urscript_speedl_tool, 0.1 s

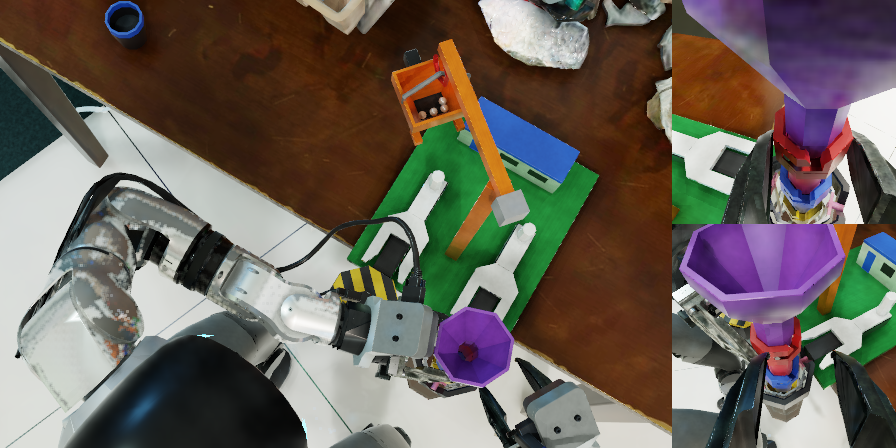R 164 847 50, -43 42 80, 89 3 46, 38. L 127 882 77, 95 23 -20, -21 0 -98, 40. Camera 987, 0 97 24, 100 0 0

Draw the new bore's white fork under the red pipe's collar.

speedl(in_tool([-0.011, 0.172, 0.199, -0.11, -0.11, 0.10]), a=5) # right
rq_move(127) # right
speedl(in_tool([0.005, 0.000, -0.001, 0.00, 0.00, 0.00]), a=5) # left
rq_move(255) # left
